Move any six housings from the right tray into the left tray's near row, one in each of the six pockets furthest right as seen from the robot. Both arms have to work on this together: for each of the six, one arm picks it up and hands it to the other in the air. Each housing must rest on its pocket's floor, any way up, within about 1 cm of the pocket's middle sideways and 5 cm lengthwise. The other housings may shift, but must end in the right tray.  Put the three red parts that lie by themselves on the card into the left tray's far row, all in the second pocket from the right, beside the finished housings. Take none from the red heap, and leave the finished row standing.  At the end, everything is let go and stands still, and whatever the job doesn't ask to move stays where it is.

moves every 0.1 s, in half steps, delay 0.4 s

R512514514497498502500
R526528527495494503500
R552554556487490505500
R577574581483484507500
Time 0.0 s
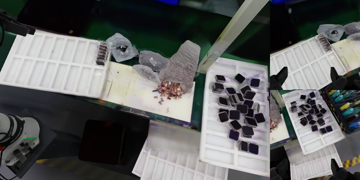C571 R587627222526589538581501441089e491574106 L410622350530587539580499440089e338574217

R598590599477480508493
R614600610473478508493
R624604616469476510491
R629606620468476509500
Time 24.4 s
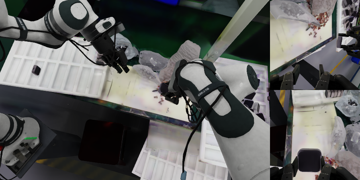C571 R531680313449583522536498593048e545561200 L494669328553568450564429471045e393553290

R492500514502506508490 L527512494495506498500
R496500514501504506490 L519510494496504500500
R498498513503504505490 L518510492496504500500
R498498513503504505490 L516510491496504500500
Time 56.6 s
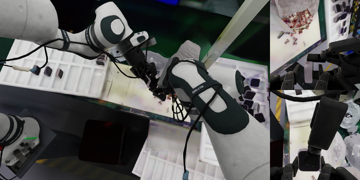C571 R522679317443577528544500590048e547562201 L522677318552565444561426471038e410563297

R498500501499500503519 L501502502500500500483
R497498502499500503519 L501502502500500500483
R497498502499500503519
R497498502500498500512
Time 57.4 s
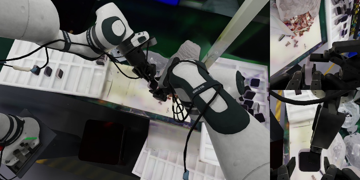C571 R522679317443577528544500590065e547562201 L523678318553565446561427471017e410563298

R595478449491498480500 L334472531507494528490
R613496435489498472500 L308490525510490538490
R617512423485496465500 L296506515512488542490
R616520417484496463500 L294516509513486543490
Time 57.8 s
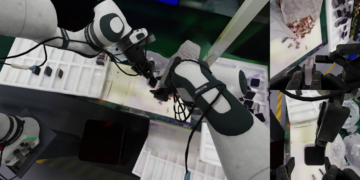C571 R524677317442577528544500590066e547561199 L520677323553567448563428471017e408562298

R615522415484496463500 L298522512514486545490
R616520417484498463500 L301524513515484544490
R616520417484498463500 L305524515515484544490
R617518419483498461500 L306524517514484542490
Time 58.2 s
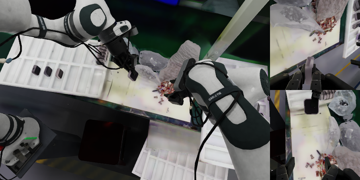C571 R540675310451584525543498590066e546558195 L497677331542578454576442471017e398556294

R616518421483498461500 L307524516514484542490
R616518424484496463500 L308524518516484541490
R615518427486496462500 L310524517516484541490
R615518427486496462500 L312524516516484541490
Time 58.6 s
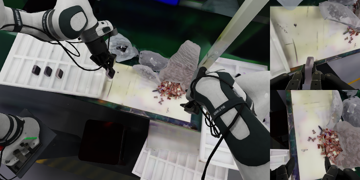C571 R557678300466592518542498591066e545556191 L470683336526589463589463474017e390552290

R614518430488498461500 L321524513511488533490
R614518434489498460500 L332524511508492523490
R614518437490496462500 L371526503504496511490
R612518438490496462500 L404530496
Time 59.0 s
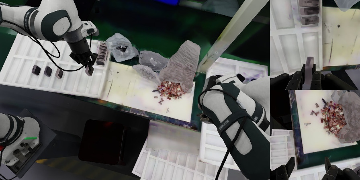C571 R575681289482598509540499592066e545555189 L444688342507596471597487480017e383550287

R611518440490496462500 L443532488
R609520441490496462500 L465534483
R591530454493494467500 L480536484
R575542465494494473500 L485540485
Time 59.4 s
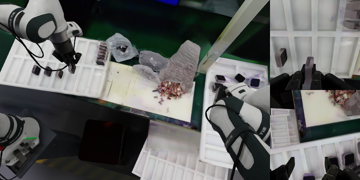C571 R592683279499600501539499592066e546555187 L422693347496597475599500485017e379549287

R552558482498494480500 L489542485
R537568493499496487500 L493544483
R523570503501496490500 L496544481
R514564508503496494500 L501544481
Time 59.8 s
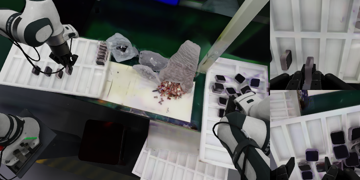C571 R609686268516599495539499592066e547555187 L418697347496597476599501486017e379549288

R508546514503496494500 L501530481
R505530513503494496500 L499518482
R504516516503494496500 L499508482
R504510516504494495500 L498502485
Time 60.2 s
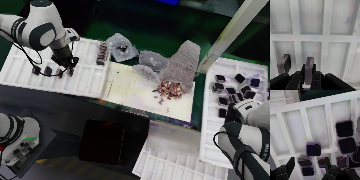C571 R615693265521597493539499592066e550557189 L417703348495597477599501486017e383551292

R504508516504494495500 L499500487
R504508516504494495500 L499500487
R502508512 L496500489
R501508506 L495498491
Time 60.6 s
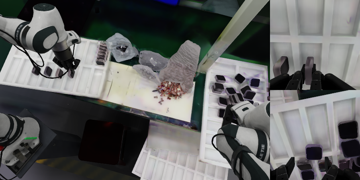C571 R615697264521597492539499592066e552559191 L417706347495597476599501485017e385552294

R502506503 L495496496
L496496497
L497494499
L500494500
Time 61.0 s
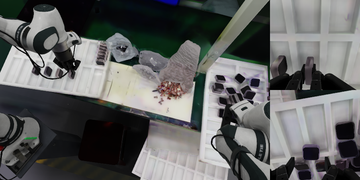C571 R615697266523597494536497593066e552559192 L418707346496597476599500484017e385552294

L500494500
hold
hold
hold
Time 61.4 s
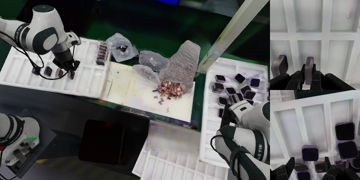C571 R615698266523597495536496593066e552559192 L417707345496597475599500484017e385552294

hold
hold
R505516497498500501500 L500510500
R509534495497500504500 L500516500
